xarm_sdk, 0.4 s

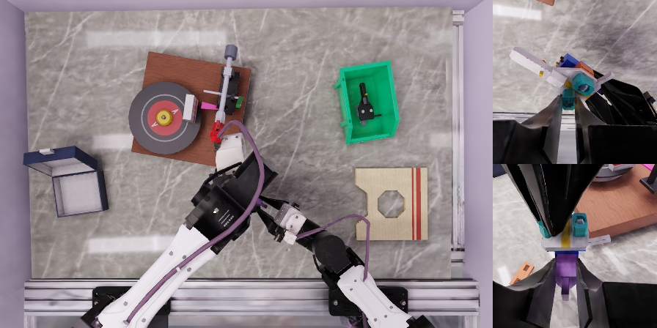R 269 -17 98, 51 85 -12, 86 -52 -2, 20. L 280 17 138, 13 -7 -99, 17 -98 9, 13. Camera 359 1 856, 0 1 -100, 0 -100 -1
right.set_servo_cartesian([269.5, -17.1, 98.0, -172.5, -83.1, 51.5])
right.set_gripper_position(199)
left.set_servo_cartesian([279.5, 16.7, 138.1, 174.8, -6.4, 10.6])
left.set_gripper_position(128)

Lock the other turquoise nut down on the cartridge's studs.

right.set_servo_cartesian([269.9, -16.7, 98.7, -172.7, -83.2, 51.7])
right.set_gripper_position(0)
left.set_servo_cartesian([280.9, 23.7, 133.7, 179.8, -3.8, 34.4])
left.set_gripper_position(0)
